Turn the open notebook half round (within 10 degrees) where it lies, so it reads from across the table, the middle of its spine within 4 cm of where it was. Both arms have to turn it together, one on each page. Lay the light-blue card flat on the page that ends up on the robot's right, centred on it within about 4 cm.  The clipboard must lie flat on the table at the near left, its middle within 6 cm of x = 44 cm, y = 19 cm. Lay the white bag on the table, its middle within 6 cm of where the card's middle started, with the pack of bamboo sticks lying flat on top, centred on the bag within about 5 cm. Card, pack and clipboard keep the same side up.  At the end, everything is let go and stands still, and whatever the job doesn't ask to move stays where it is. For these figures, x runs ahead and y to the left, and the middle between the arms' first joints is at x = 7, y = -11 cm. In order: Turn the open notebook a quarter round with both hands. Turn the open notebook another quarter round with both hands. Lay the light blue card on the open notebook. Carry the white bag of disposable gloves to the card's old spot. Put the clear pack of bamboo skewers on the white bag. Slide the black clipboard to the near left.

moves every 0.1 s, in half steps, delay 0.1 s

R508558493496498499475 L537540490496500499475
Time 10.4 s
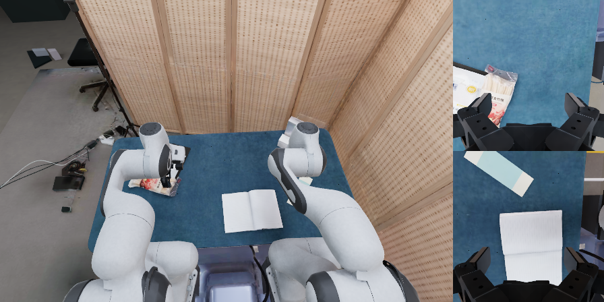C555 R569733373500600497503497400085e572646258 L442730374499600502504502400085e447647255

R515618487489496499475 L573580480491498499475
R520648483487494500478 L609618472489496497478
R523658480485494499488 L626640466487496498488
R526646483487494498500 L627648464485496499500
R527634485489494499500 L625648464485494499500
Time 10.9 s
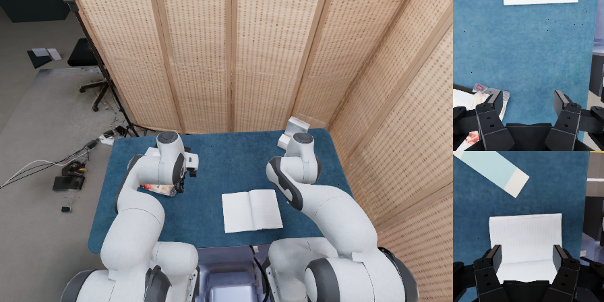C555 R571754371501600491504491400059e572643267 L459746370500600496504496400060e447645260

R525628487489494499500 L623646465485494499500
R525628485489494499500 L623644465485494499500
R523622488489494499500 L623646465483494499500
R521618489489494499500 L626646466482492497500
R520610489491494499500 L606642471484492497500
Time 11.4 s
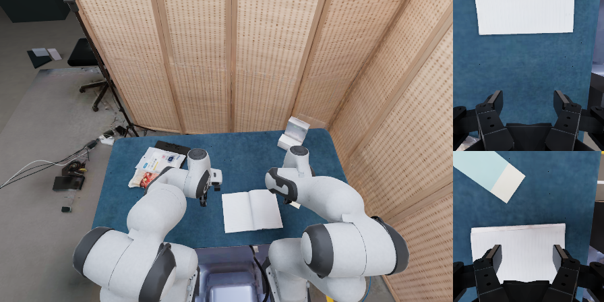C555 R573774369501599486506486401059e572639284 L481770363500599489506489401060e450640278

R520604491491494499500 L587636477485494499500
R516576492493496498500 L558598489489494497500
R515550495 L537560498491494499500
R512526498 L524530502495496497500
R511512503 L516512503
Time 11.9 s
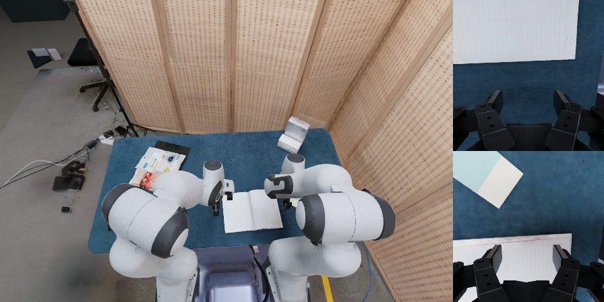C555 R574787367501598482507482402059e572639298 L491787360501599483507483402060e455639298

R512506504 L511506503
R511506503 L508504499
R509506501 L508506497
R506506500 L508506497
R503504501 L506506498
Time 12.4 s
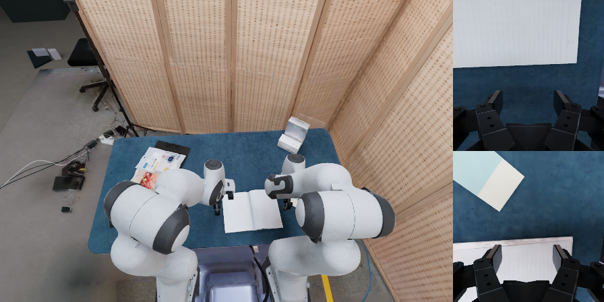C555 R575787367502598483508483402059e572639300 L492787361502599483508483402060e455639300

L502504499
hold
hold
hold
hold
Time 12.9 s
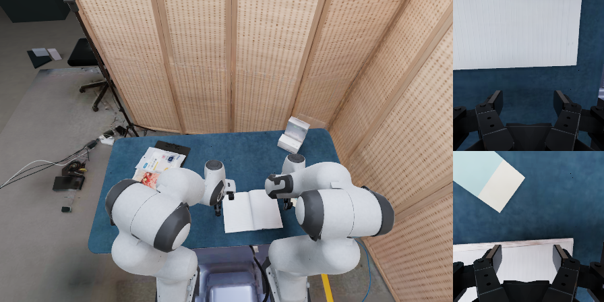C555 R576788368502598482508482402059e572639303 L492788360502599483508483402060e456640303

R508520487480500498500 L499518485478500499500
R518538473459500497500 L501540470459498497500
R524554465446500497500 L501556464444500496500
R528564470442500496500 L498566469441502492500
R521562480454500496500 L498562482453502492500
R512554492468500498500 L497554492468502494500
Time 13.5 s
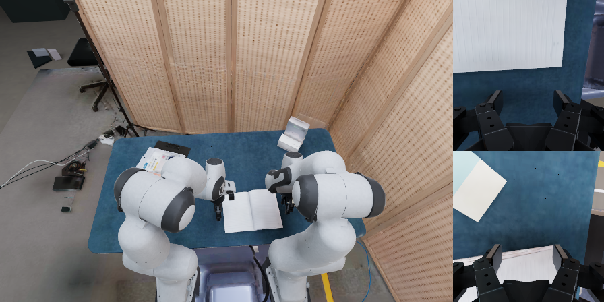C555 R579795362504591459508459409059e573642315 L492795354503591459510459409060e457643314

R503540497480500498500 L501540497480504496500
R497524497487500498500 L502524499488504496500
R492514496493500498500 L503512501492504496500
R500500500500500500500 L500500500500500500500
R500500500 L500500500
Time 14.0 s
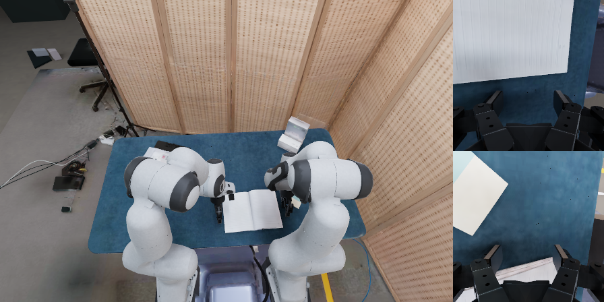C555 R580801362504588453508453412059e573646327 L494801354504588454510453412060e459647326

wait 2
R497498499497500499500 L496500501497502499500
R495496497 L494500500495506497500
R491502497 L498502501495506497500
R486506496 L501506502495506497500
R478510497 L511508503495506497500
R469514496 L518510503495506497500
R458514495 L528508501495506497500
R449514492 L536508501496506499500
R445512493 L535506499
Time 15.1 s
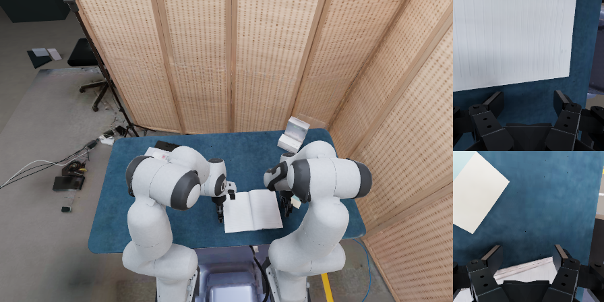C555 R578802362505588453509453412059e573646328 L496802355505588453509453412060e459648327

R447510492 L533504497
R456504494 L524502496
R456500494 L522498497
R456490494 L522490497
R456478494 L522482497
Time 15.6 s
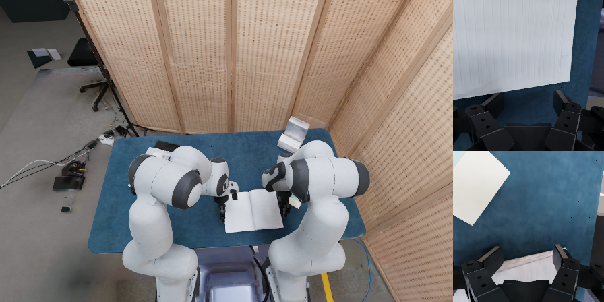C555 R577802362505588453509453412059e572646328 L498802355504588453510453412060e460649327

R458464518499486504500 L531468479497486499500
R460452543502468506500 L540454461498468501500
R456456576503442509500 L556454441499446503500
R447466594504426513500 L568460425499434504500
R432480605503412516500 L582468424503420508500
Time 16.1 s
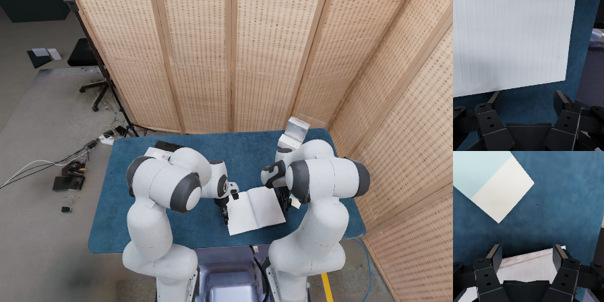C555 R578798373513590459528457414059e571647328 L503799348515586451531449420060e460647323

R418492608499404517500 L593474431505412509500
R403504606496398518500 L607476447506406511500
R389512605494396519500 L616476463506402511500
R377518594490396520500 L625474488505402509500
R372520583489396518500 L628474506504402507500
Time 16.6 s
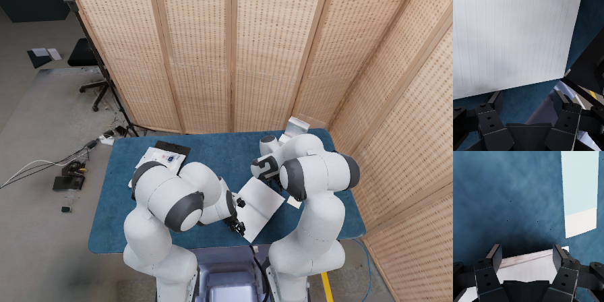C555 R567796398525594475578466448059e567650334 L521799333535586464575451456060e465644315

R372520564487402517500 L625474528504406505500
R375518550486408515500 L624478543501410502500
R388516531485420513500 L613484555500420500500
R400514517485428511500 L601490563500430500500
R430524500487452506500 L568510559502454499500
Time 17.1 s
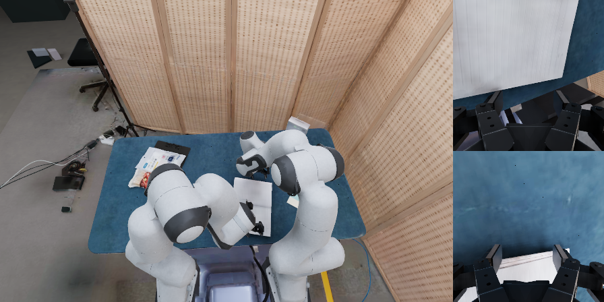C555 R547798412526595486596473500059e563655342 L541796332547587485588453505060e471646313

R458536489491472503500 L539528552503474501500
R475522508492488501500 L519520519504488501500
R482504534494494500500 L507504489507496502500
R514468529496518495500 L475472483511522501500
R545438514501542491500 L446444478512548498500
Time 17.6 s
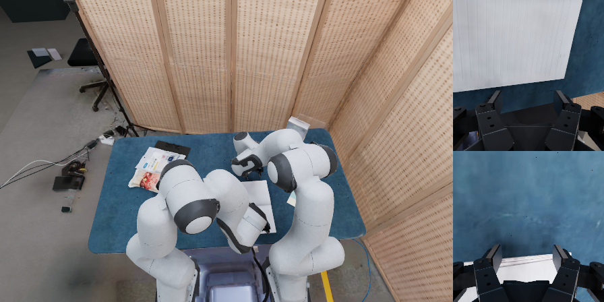C555 R543801415527595486596475511059e562658345 L547798332548587489588454515060e474648316

R592432465504582486500 L391436501513586496500
R623434419506612481500 L336438521515612495500
R624444366504636475500 L301454550515636493500
R611454328501648472500 L285468570515650493500
R572468307497652472500 L305484591511658490500
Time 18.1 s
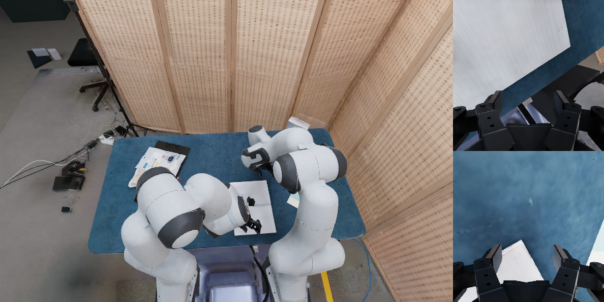C555 R565794406525593471579464450059e566654340 L527791337537587469577452457060e464643309

R540478303492650471500 L329498608509664489500
R505488327490632476500 L372512608504648488500e479528606
R487496353489612480500 L413524605498628488500e492540621
R480492401492574488500 L453526568493584492500
R480486441496544493500 L480524534492548494500
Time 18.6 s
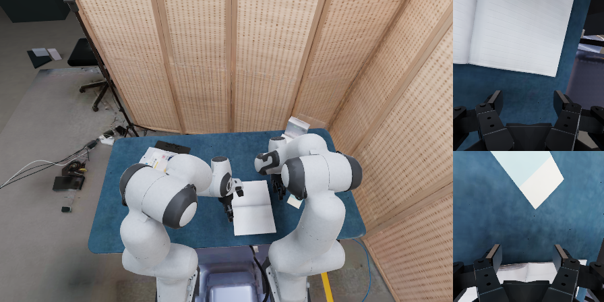C555 R571796378508588453517452414059e570648332 L505792355509589455518455413060e459644317

R482482470499522496500 L488516508493526498500
R482480483501514497500 L485506501494518500500
R482480485500510500500 L483498499496514501500
R482480483500508500500 L484494501496512501500
R484482484 L486494503498508501500
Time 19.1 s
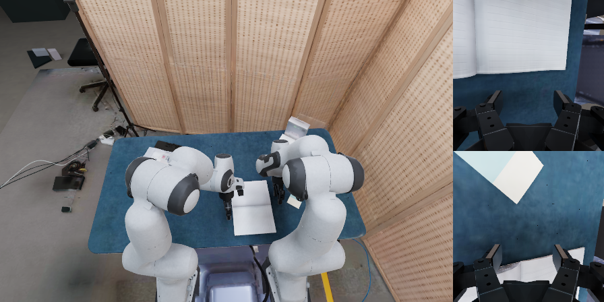C555 R571795376505588452508452413059e570648330 L504794356506588452509452413060e459647324

R487486487 L490496501
R491492491 L494498500
R494496496
hold
hold
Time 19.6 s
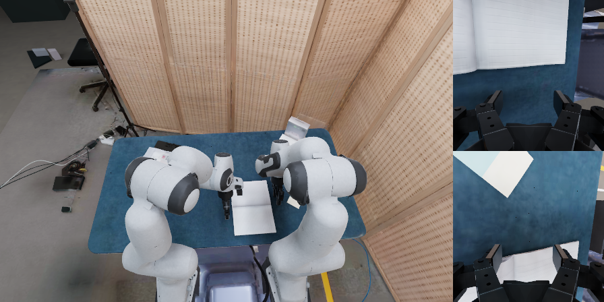C555 R569793374504588452507452413059e570646328 L503794356504587452507451413060e459647324

R501504504
R501504504
R501504504
R501504504
R501504504
R501504504
R501504504
R501504504
R503520497 L502512493
R505534490498502501500 L504526488501500502500
R505544490 L504536488
R506548494 L505544490
R504542499 L507546496
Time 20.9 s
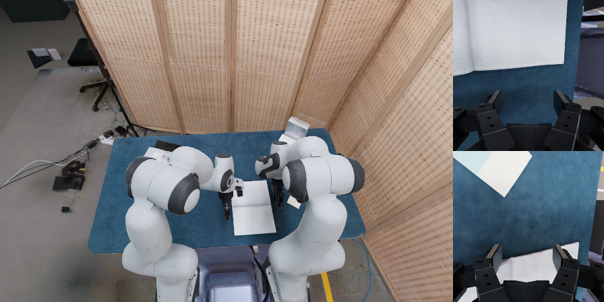C555 R569797372504586450507449414059e570648330 L504795355504587451506451413060e459647325

R503534501 L508544497
R497526505504502501500 L511538501
R494522506507502502500 L514534504
R485520507506502500500 L523530505
R477522506506502500500 L530526507
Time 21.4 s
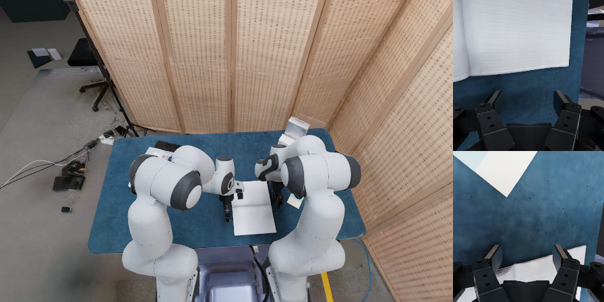C555 R569801371504586449507449414059e569649334 L504799354504587451506451413060e460649328

R465522503 L539524510
R456522502 L544522511
R456518500 L542520511
R460516499 L539520510
R472510499 L532518508
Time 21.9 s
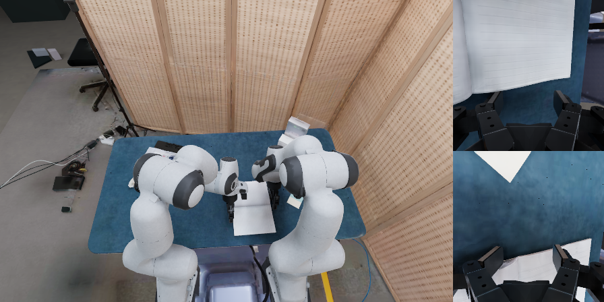C555 R565802372504587450506450413059e568650335 L508800354503587451506451413060e462650329

R474506498 L533514510
R474496498 L533508510
R474486498 L533500510
R473472509506484506500 L541484497499484498500
R473458520507470508500 L549468483497470499500
R470462531511450513500 L565468468496450495500
